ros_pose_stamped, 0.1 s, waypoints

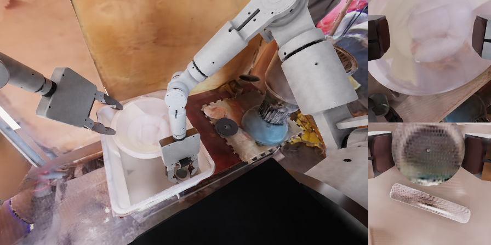R 341 -180 149, -10 1 -100, 10 100 0, 64. L 616 9 383, 25 -39 -88, 64 -61 46, 101. Base. Head -29 48. Camera 54 -30 896, 58 -32 -75, -48 -88 0
right_pose: {position: {x: 0.3411, y: -0.1805, z: 0.1486}, orientation: {x: -0.049, y: -0.998, z: -0.002, w: 0.048}}
right_gripper: {position: 0.0641}
left_pose: {position: {x: 0.6162, y: 0.0088, z: 0.3834}, orientation: {x: 0.897, y: 0.370, z: 0.044, w: 0.237}}
left_gripper: {position: 0.1014}
base: {forward: 0.0000, left: 0.0000, turn_left: 0.000}
head: {pan: -0.505, tilt: 0.838}

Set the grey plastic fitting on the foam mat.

right_pose: {position: {x: 0.3418, y: -0.1807, z: 0.1624}, orientation: {x: -0.048, y: -0.998, z: -0.004, w: 0.049}}
right_gripper: {position: 0.0639}
left_pose: {position: {x: 0.6163, y: 0.0087, z: 0.3832}, orientation: {x: 0.895, y: 0.372, z: 0.048, w: 0.240}}
left_gripper: {position: 0.1004}
head: {pan: -0.497, tilt: 0.840}
